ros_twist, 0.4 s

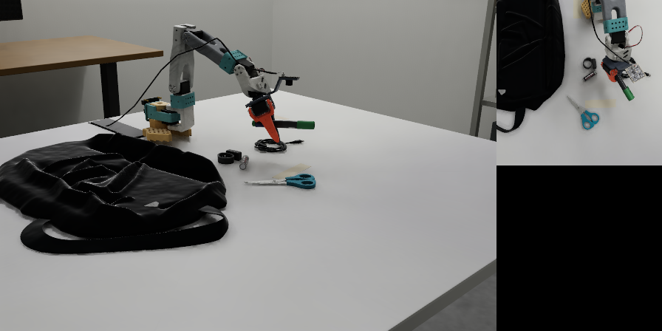R 259 65 47, 47 13 -88, -56 81 -18, 0. Camera 1028 -753 393, -68 65 -34, 69 72 0

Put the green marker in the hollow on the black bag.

twist: {linear: {x: -0.002, y: 0.005, z: 0.003}, angular: {x: 0.01, y: -0.03, z: -0.02}}
gripper: {position: 0.000}
